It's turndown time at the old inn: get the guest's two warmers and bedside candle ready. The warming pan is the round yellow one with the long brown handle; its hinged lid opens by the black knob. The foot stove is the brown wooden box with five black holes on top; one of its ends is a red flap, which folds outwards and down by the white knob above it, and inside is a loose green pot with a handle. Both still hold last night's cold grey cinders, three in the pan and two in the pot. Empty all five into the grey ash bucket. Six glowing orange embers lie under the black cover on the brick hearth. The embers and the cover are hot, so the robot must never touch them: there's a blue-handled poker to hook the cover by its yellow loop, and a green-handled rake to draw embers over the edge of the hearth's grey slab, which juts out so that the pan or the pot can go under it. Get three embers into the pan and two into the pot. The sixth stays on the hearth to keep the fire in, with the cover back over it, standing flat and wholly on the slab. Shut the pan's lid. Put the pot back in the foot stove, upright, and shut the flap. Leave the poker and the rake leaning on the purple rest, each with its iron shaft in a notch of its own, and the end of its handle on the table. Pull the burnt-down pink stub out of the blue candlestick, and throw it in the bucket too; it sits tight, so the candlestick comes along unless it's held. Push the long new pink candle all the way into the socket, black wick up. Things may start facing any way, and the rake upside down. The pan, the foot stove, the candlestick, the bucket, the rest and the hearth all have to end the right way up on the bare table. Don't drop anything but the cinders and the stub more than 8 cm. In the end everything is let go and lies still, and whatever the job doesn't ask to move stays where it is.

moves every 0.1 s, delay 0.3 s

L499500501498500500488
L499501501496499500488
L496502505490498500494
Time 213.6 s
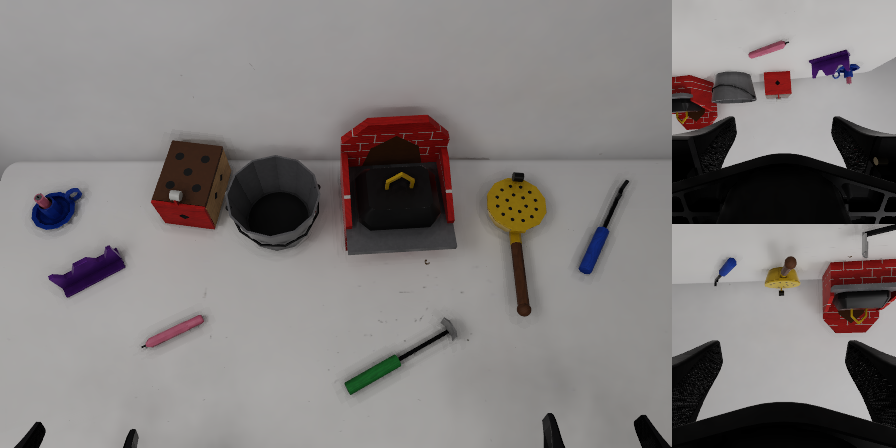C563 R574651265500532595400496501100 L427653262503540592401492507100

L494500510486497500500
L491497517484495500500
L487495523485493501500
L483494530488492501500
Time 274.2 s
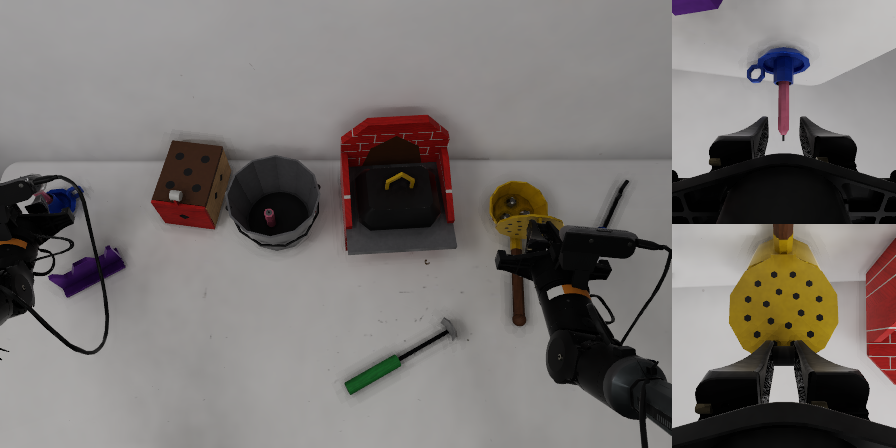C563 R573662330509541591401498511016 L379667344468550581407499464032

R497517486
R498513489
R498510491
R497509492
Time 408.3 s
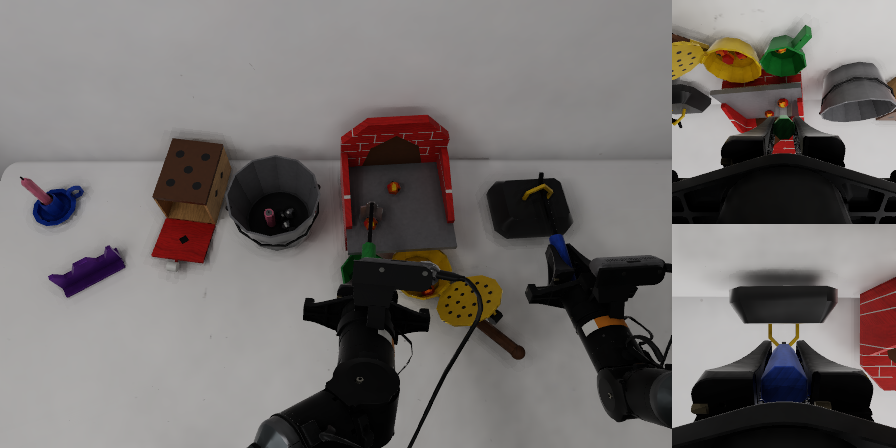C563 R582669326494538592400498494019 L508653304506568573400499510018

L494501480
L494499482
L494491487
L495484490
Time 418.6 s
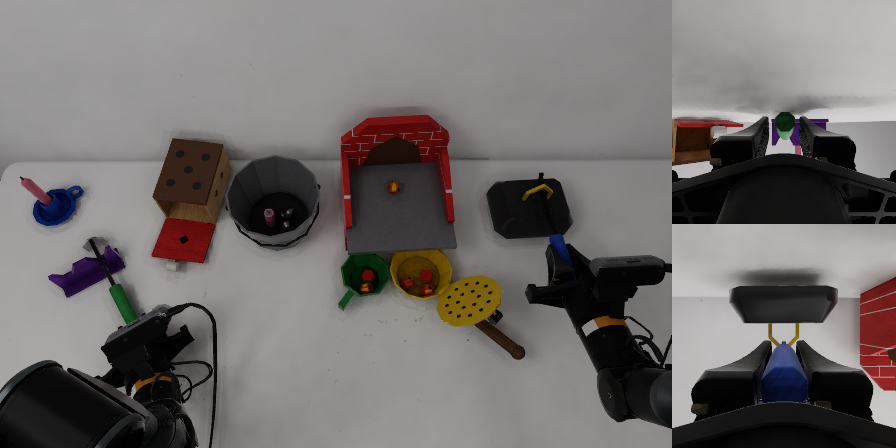C563 R582669326494538592400498494019 L420688302453548574416499446031

R496492500 L502493497
R489477499 L505484493
R483464499 L508477489
R478457498 L508482489497502500500
R477458498 L506489491497502500500
R481466498 L504497494497501500500
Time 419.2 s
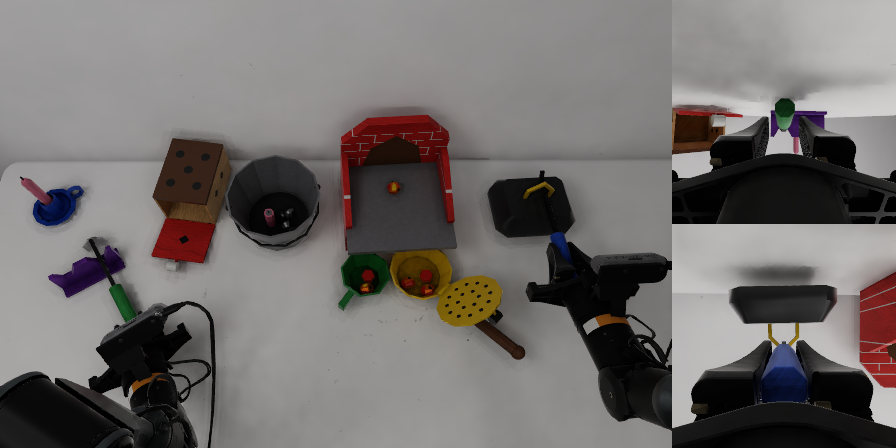C563 R580664326494538592400499494019 L421682301452546575416501445031

R481466499501500500490 L504500496
R479465498 L503503497
R481467499 L503504498497502500500
R478466498 L503504499498502500500
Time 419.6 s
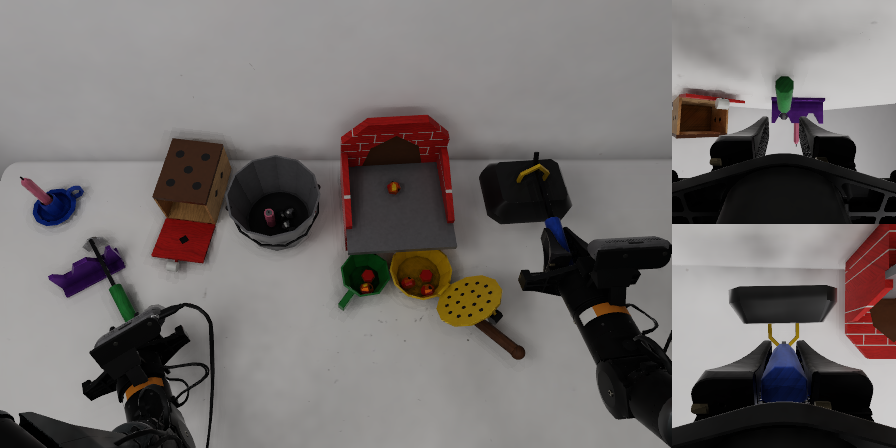C563 R574652326494538592400498495019 L422678299452546574416501445031

R475465498 L503504499
R478471498 L503503499
R477472498 L503502499
R476474497 L502502500
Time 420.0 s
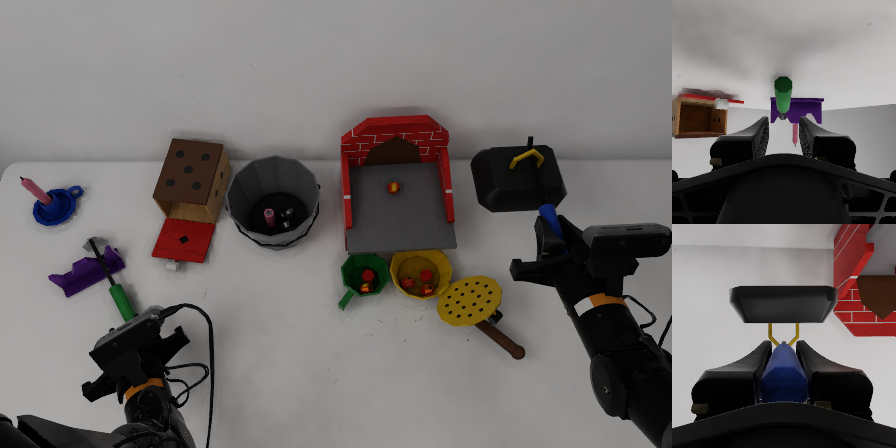C563 R567642325495538593400499495019 L422678299452547574416501445031

R473475497
R472476497
R468481497
R464484496
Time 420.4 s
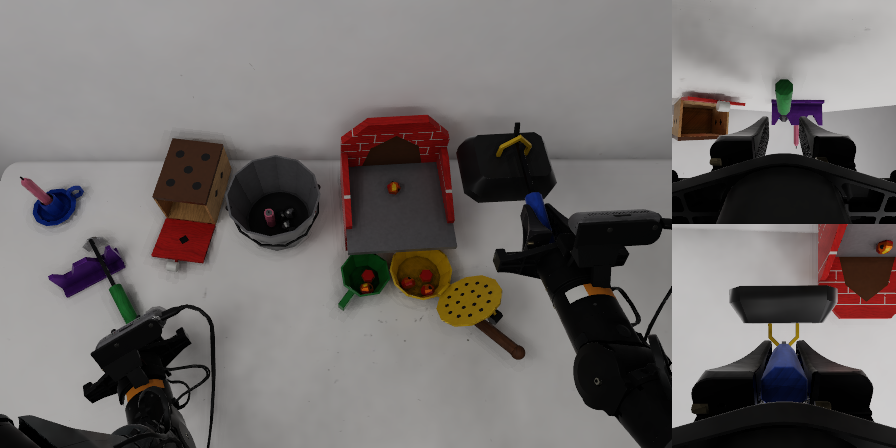C563 R560634325495538593400499495019 L422679298453548574416500446031

R461492496
R460498497
R461509498
R461518498500500499490
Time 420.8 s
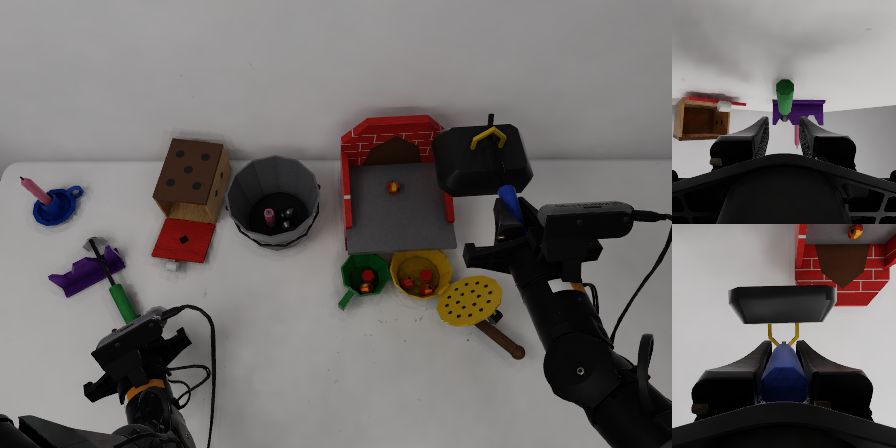C563 R549629324493537593400498494019 L422679298453548574416500446031

R464522498
R469522499
R476518500
R480514500
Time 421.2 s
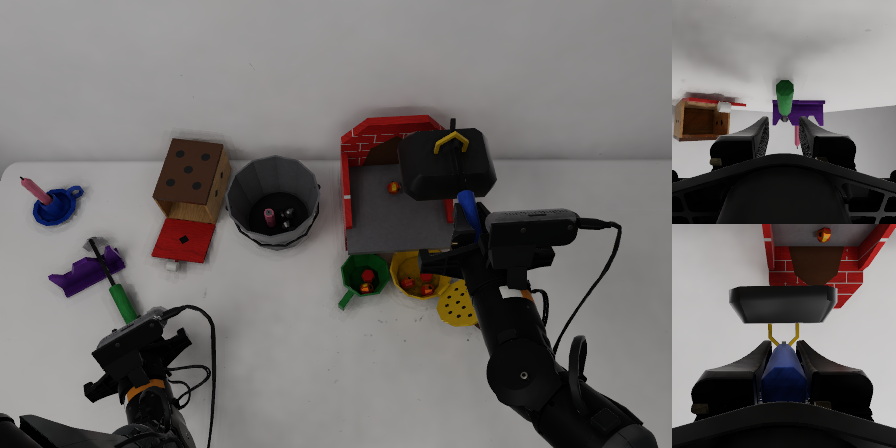C563 R537634323494537593400499494019 L422679298453548574416500446031

R483511500
R484509500
R485507500502497499490
R487505501501497499490
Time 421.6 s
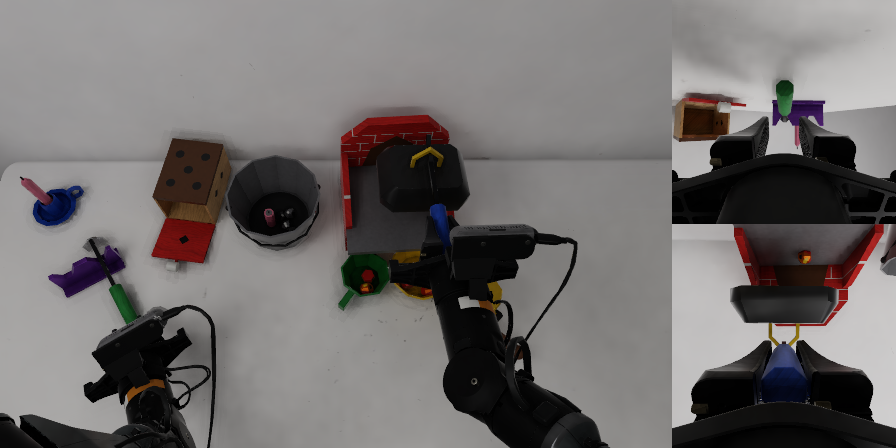C563 R531640322496538592400498496019 L422679298453548574416500446031

R488505500
R490503500
R490503500
R490504500
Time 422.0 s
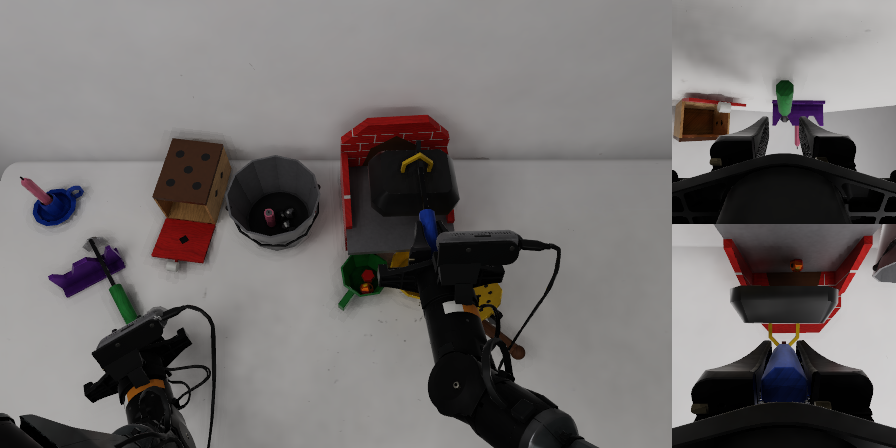C563 R529643322495538592400498496019 L422679298453548574416500446031

R490503500
R491502500502498499490
R493500501502498499490
R494498501502498499490
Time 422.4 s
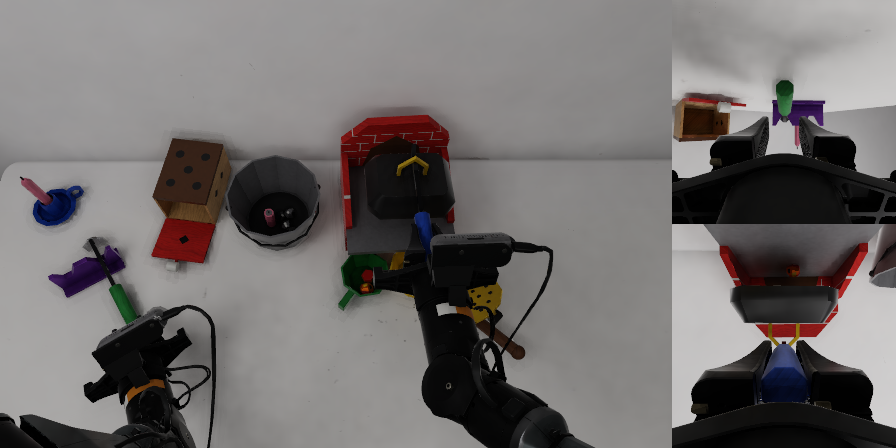C563 R528645322495538592400498496019 L422679298453548574416500446031

R494498501502498499490
R494498500501498498490
R495499500
R496499500
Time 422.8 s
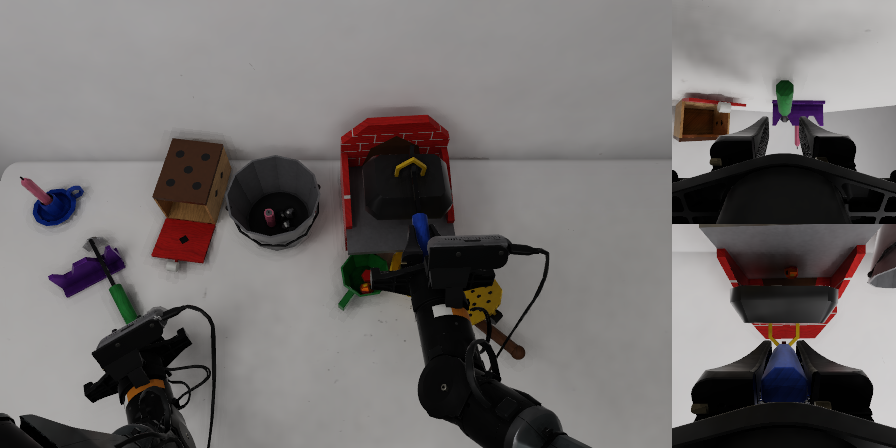C563 R527645322495538593400497496019 L422679298453548574416500446031

hold
hold
hold
hold
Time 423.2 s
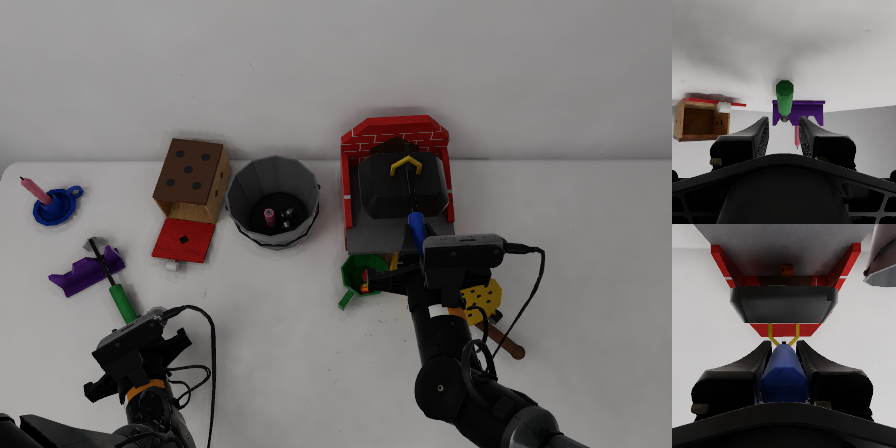C563 R526645322494537593400498495019 L422679298453548574416500446031

hold
R500503500
R501506500
R500514501
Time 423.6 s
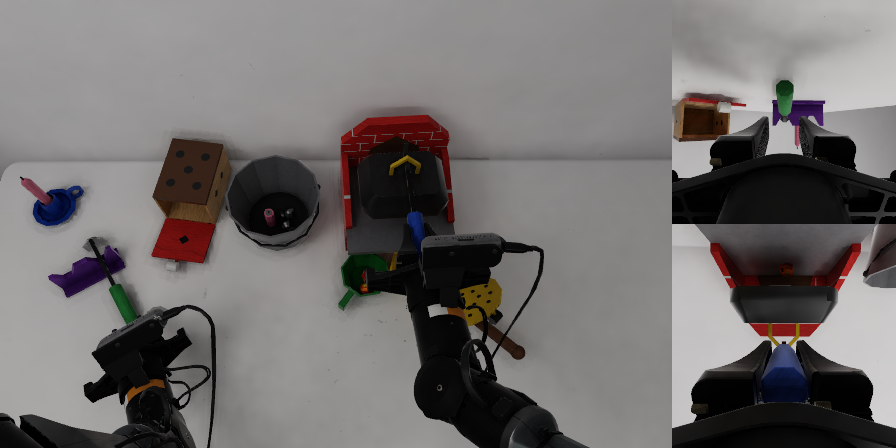C563 R526645323494537593400499494019 L422679298453548574416500446031

R500521502
R501527502
R502530501
R503525500499500501490
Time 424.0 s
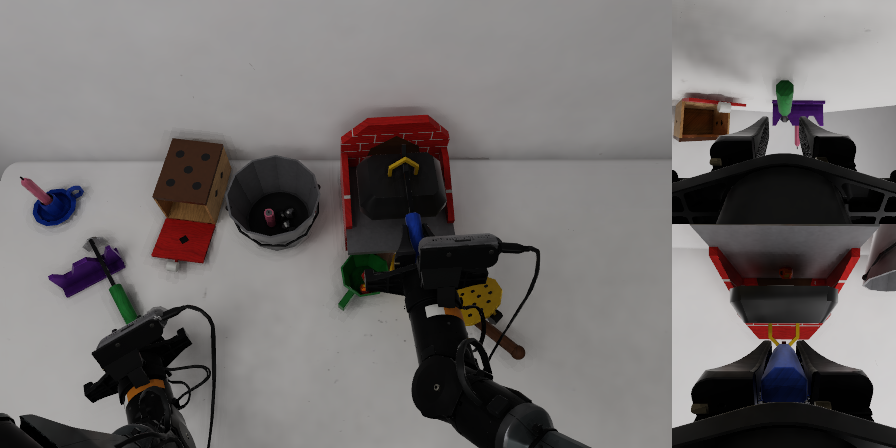C563 R525648323494537593400500494019 L422679298453548574416500446031

R504519500497501500490
R506510500492502500490
R508504500487502499490
R506503495486501500490
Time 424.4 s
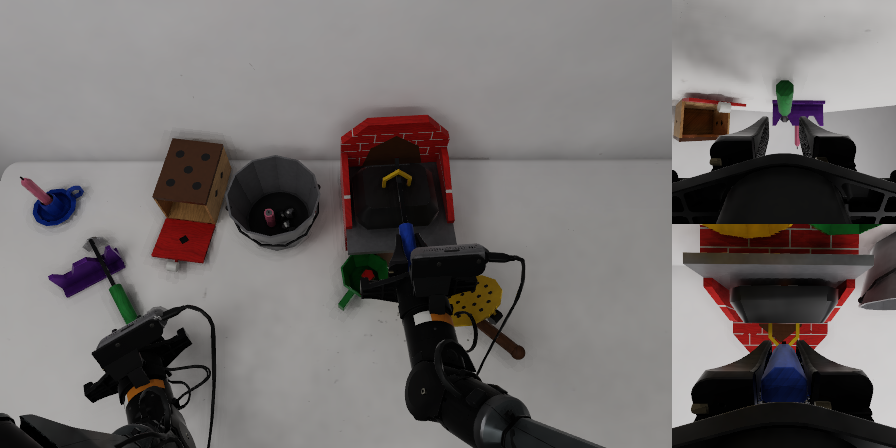C563 R524656323493538592400499493019 L422679298453548574416500446031

R504503489486500501490
R504506481490500502490
R503507475494500502490
R503505468496501502490
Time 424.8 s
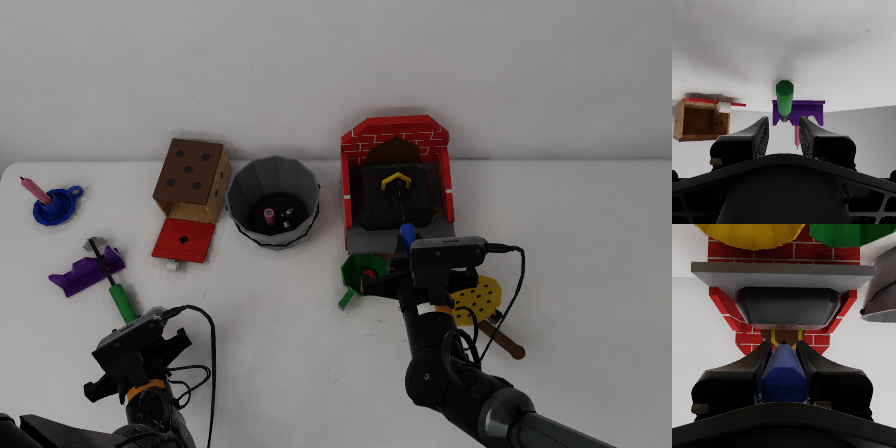C563 R525656323495548588400501494019 L422679298453548574416500446031

R503504465497501502490
R505502472497502502490
R507495474497502502490
R507488472497501501490
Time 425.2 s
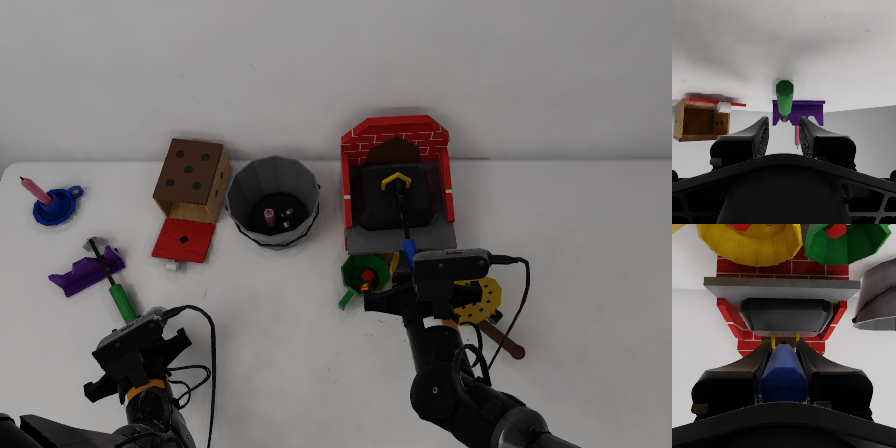C563 R525656315494550586400500493019 L422679298453548574416500446031

R506488475
R506492480
R506499488
R505503492
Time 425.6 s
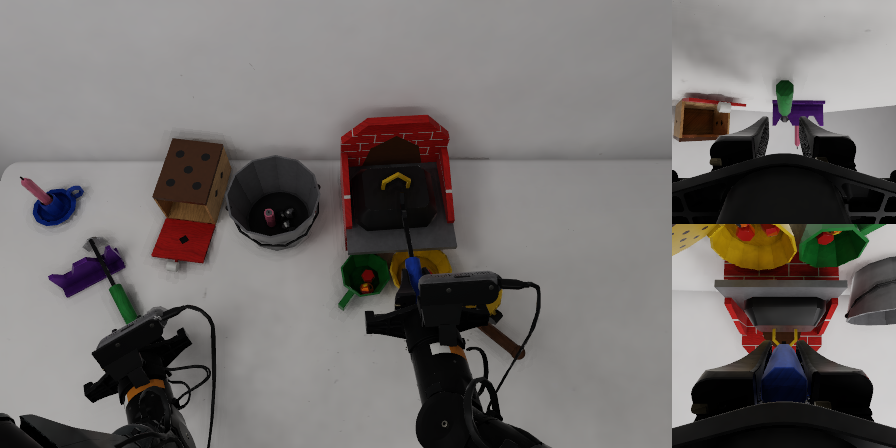C563 R525651308494550586400499494019 L422679298453548574416500446031

R504506494
R503506494
R503506494
R502505496
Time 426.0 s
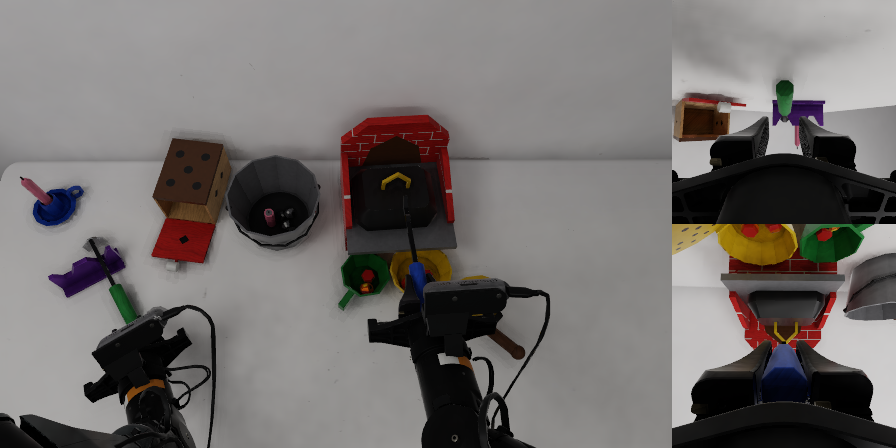C563 R526649306495550586400500494019 L422679298453548574416500446031

R501503497
R500502498
hold
hold
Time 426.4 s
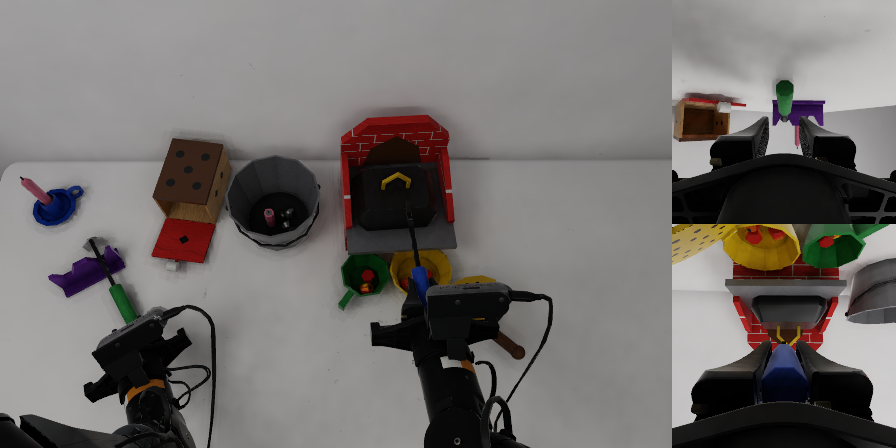C563 R527650305495552586400500495019 L422679298453548574416500446031

hold
hold
hold
hold
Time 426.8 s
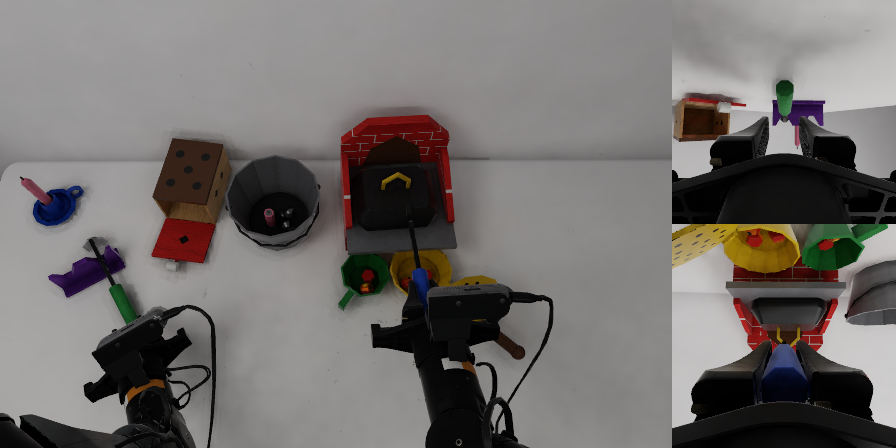C563 R527650305495552585400499494019 L422679298453548574416500446031

R496501501501499500490
R493502501501498499490
R481507500503494498490
R471511500505490496490
R461513501507487496490
R458511501508485497490
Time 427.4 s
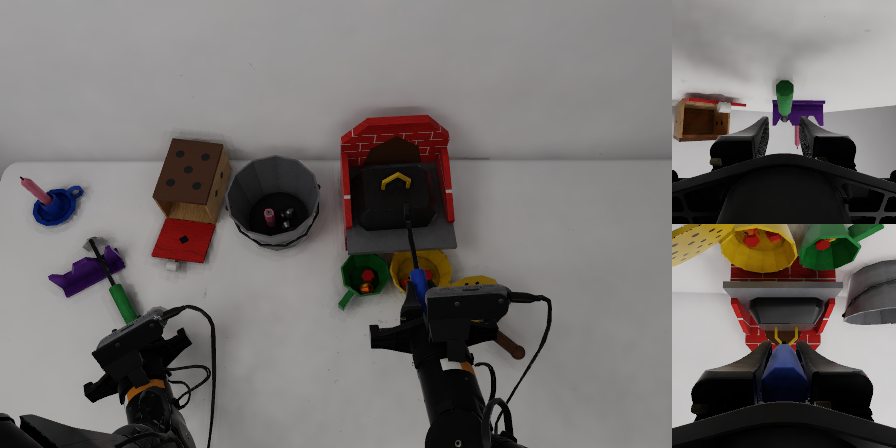C563 R525651305493552585400499492019 L422679298453548574416500446031

R455507502509485499490
R453503502509485501490
R452501502509485503490
R452500502509485504490
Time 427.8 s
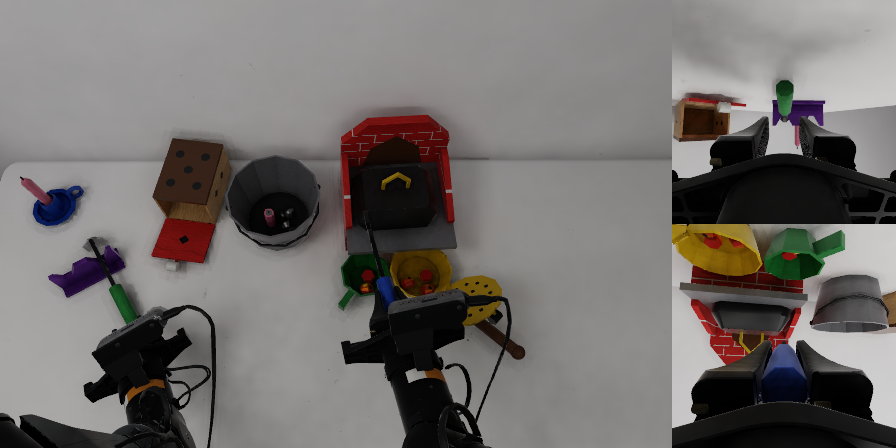C563 R513656304481548586403504476019 L422679298453548574416500446031

R452502502509485504490
R452503501508485505490
R453508501506485505490
R455512501505485505490
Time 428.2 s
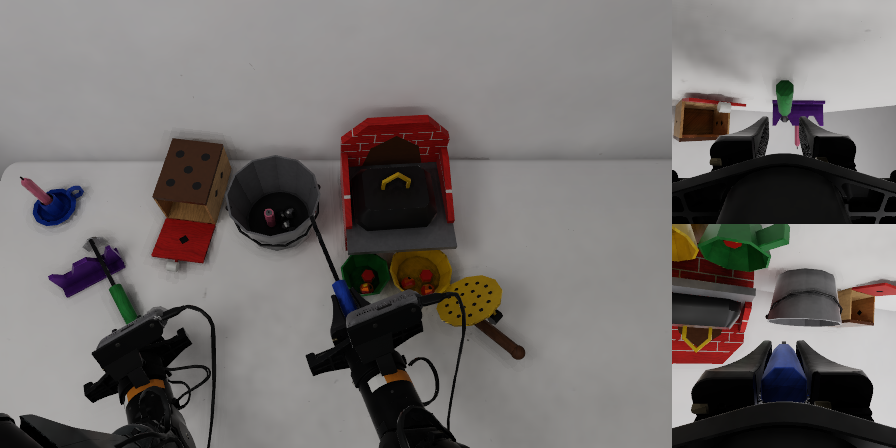C563 R498658304465541584408504460019 L422679298453548574416500446031

R458518501503487504490
R461522501502488504490
R465526501501489503490
R468528501501490503490
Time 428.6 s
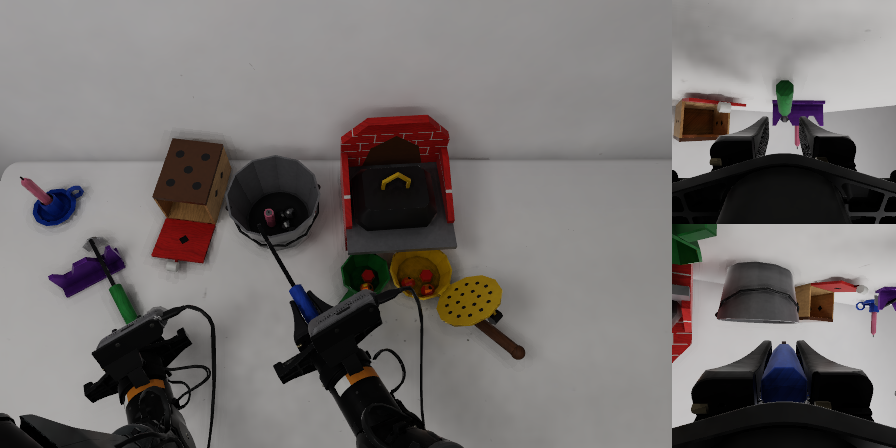C563 R485663303450537578416502446019 L422679298453548574416500446031

R472531503500491502490
R477530504500493502490
R484521505500496502490
R490518504501498502490
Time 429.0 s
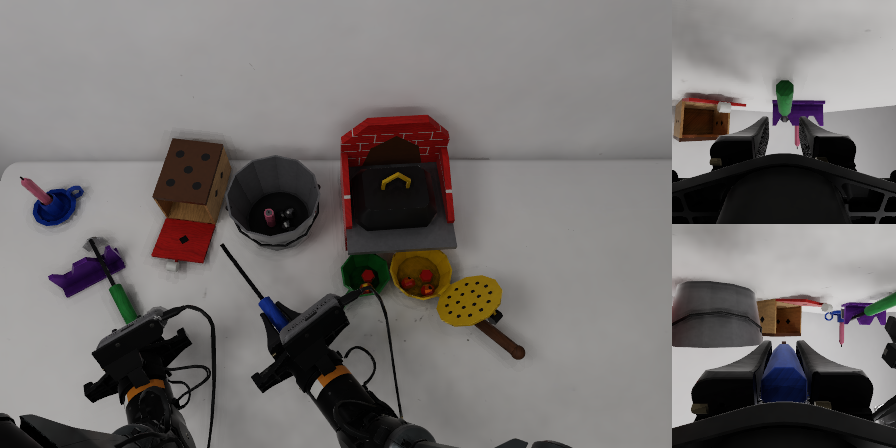C563 R474674302441538571423500436019 L422679298453548574416500446031

R494515505501499503490
R495515505502499503490
R496513505
R497507505
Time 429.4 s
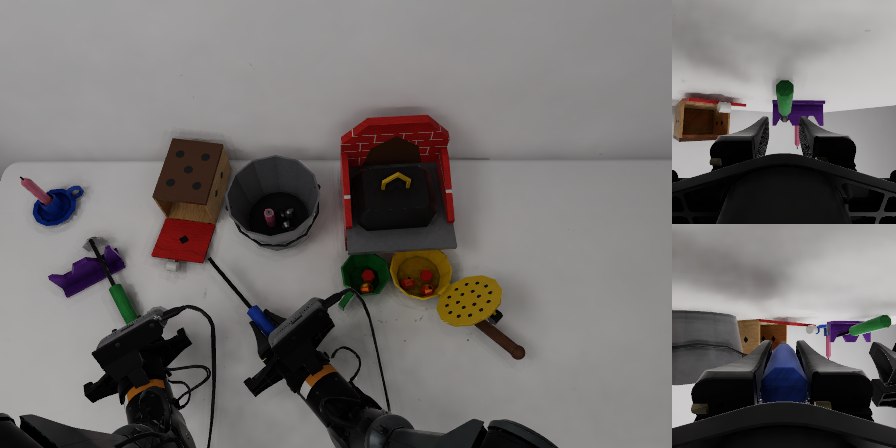C563 R471682302438539568426499433019 L422679298453548574416500446031

R497504505
R498504505
R498505505
R498506505
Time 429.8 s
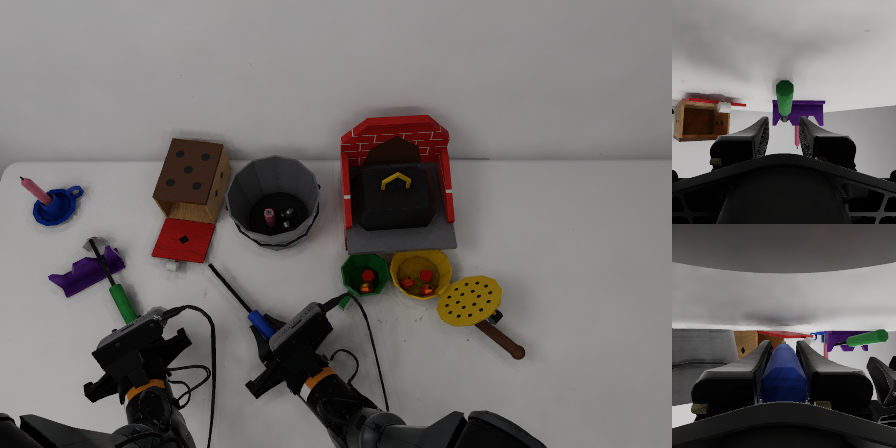C563 R470686302437539567426499432019 L422679298453548574416500446031

R498505505
R498503505
R499502505
R499500505
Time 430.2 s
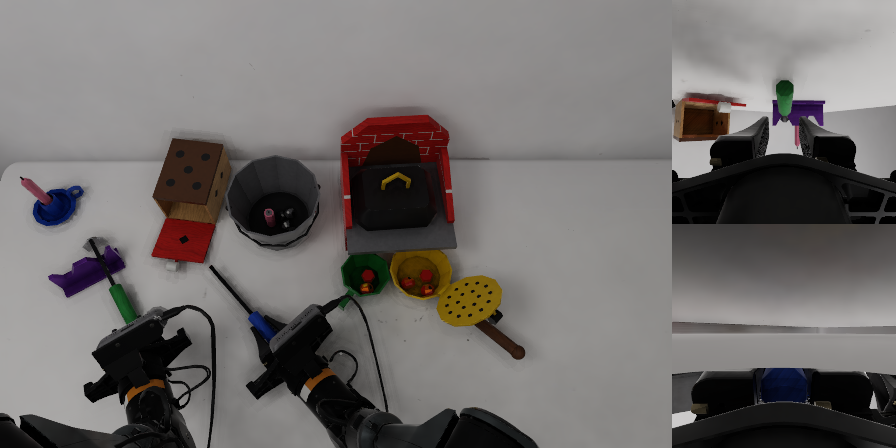C563 R470689302437539568427499432019 L422679298453548574416500446031

R499499505
R499498505
R498498505
R498498504501501502516
